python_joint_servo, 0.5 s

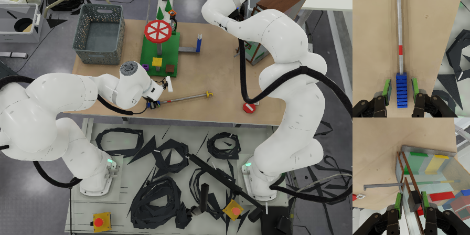R joints 12 27 16 -80 -34 89 -25, 623 -272 194, -1 -51 -86, 84 -47 26, 32. L joints -52 -18 9 -163 -12 157 45, 290 124 31, 5 -24 -97, -97 -23 0, 37. Camera -239 24 1178, 37 0 -93, 3 -100 1
right.servo_j([0.208, 0.467, 0.277, -1.399, -0.587, 1.553, -0.432])
right.gripper.move(0.032)
left.servo_j([-0.900, -0.310, 0.164, -2.845, -0.211, 2.734, 0.785])
left.gripper.move(0.037)

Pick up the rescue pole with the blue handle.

right.servo_j([0.184, 0.132, 0.356, -1.897, -0.623, 1.833, -0.711])
right.gripper.move(0.031)
left.servo_j([-0.924, -0.265, 0.175, -2.842, -0.242, 2.778, 0.806])
left.gripper.move(0.000)
